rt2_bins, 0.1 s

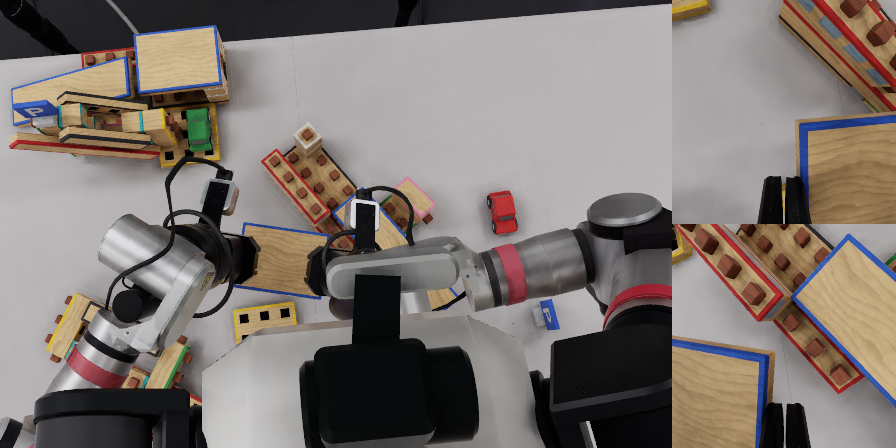R 191 11 110, 29 28 -92, -17 -93 -34, 0. L 226 161 119, 15 -20 -97, -26 -95 16, 0. Camera 82 21 1224, 15 -2 -99, -10 -100 0

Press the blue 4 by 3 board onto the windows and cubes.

0 135 124 128 128 127 113 255 141 122 129 127 129 113 255
